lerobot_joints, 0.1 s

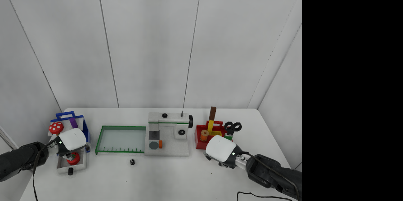R joints -48 -74 70 -26 -37 8 16, 412 -252 119, 0 0 -100, 59 81 0, 31, tips -60 126 174, -54 180 166, -41 122 106, -59 127 97, -85 124 93. L joints -60 71 -93 9 31 -13 13, 472 336 82, 17 14 -98, 64 -77 0, 60, tips -5 112 189, -5 193 181, 5 124 115, 24 130 113, 45 130 116. Camera 9 5 828, 74 1 -67, 0 -100 -1
{"right_j1.pos": -48.4, "right_j2.pos": -73.9, "right_j3.pos": 70.3, "right_j4.pos": -26.5, "right_j5.pos": -36.7, "right_j6.pos": 8.0, "right_j7.pos": 15.9, "right_grip.pos": 32, "right_thumb_x.pos": -59.6, "right_thumb_y.pos": 126.2, "right_thumb_z.pos": 173.6, "right_index_x.pos": -54.0, "right_index_y.pos": 180.1, "right_index_z.pos": 166.4, "right_middle_x.pos": -40.7, "right_middle_y.pos": 121.9, "right_middle_z.pos": 105.7, "right_ring_x.pos": -58.5, "right_ring_y.pos": 127.2, "right_ring_z.pos": 97.3, "right_little_x.pos": -85.2, "right_little_y.pos": 123.8, "right_little_z.pos": 92.7, "left_j1.pos": -59.9, "left_j2.pos": 71.3, "left_j3.pos": -93.2, "left_j4.pos": 8.6, "left_j5.pos": 30.6, "left_j6.pos": -13.0, "left_j7.pos": 12.6, "left_grip.pos": 63, "left_thumb_x.pos": -4.5, "left_thumb_y.pos": 112.1, "left_thumb_z.pos": 188.7, "left_index_x.pos": -5.4, "left_index_y.pos": 192.7, "left_index_z.pos": 181.5, "left_middle_x.pos": 4.7, "left_middle_y.pos": 123.7, "left_middle_z.pos": 114.7, "left_ring_x.pos": 23.5, "left_ring_y.pos": 129.7, "left_ring_z.pos": 112.8, "left_little_x.pos": 44.6, "left_little_y.pos": 130.1, "left_little_z.pos": 116.3}

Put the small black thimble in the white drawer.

{"right_j1.pos": -48.4, "right_j2.pos": -73.9, "right_j3.pos": 70.3, "right_j4.pos": -26.5, "right_j5.pos": -36.7, "right_j6.pos": 8.0, "right_j7.pos": 15.9, "right_grip.pos": 37, "right_thumb_x.pos": -59.5, "right_thumb_y.pos": 126.7, "right_thumb_z.pos": 173.5, "right_index_x.pos": -53.9, "right_index_y.pos": 179.6, "right_index_z.pos": 166.4, "right_middle_x.pos": -40.7, "right_middle_y.pos": 121.9, "right_middle_z.pos": 105.7, "right_ring_x.pos": -58.5, "right_ring_y.pos": 127.3, "right_ring_z.pos": 97.2, "right_little_x.pos": -85.2, "right_little_y.pos": 123.8, "right_little_z.pos": 92.6, "left_j1.pos": -61.8, "left_j2.pos": 69.1, "left_j3.pos": -93.1, "left_j4.pos": 6.2, "left_j5.pos": 29.2, "left_j6.pos": -11.9, "left_j7.pos": 10.1, "left_grip.pos": 51, "left_thumb_x.pos": -4.6, "left_thumb_y.pos": 112.6, "left_thumb_z.pos": 188.7, "left_index_x.pos": -5.4, "left_index_y.pos": 192.3, "left_index_z.pos": 181.5, "left_middle_x.pos": 4.7, "left_middle_y.pos": 123.7, "left_middle_z.pos": 114.7, "left_ring_x.pos": 23.5, "left_ring_y.pos": 129.7, "left_ring_z.pos": 112.8, "left_little_x.pos": 44.6, "left_little_y.pos": 130.1, "left_little_z.pos": 116.3}
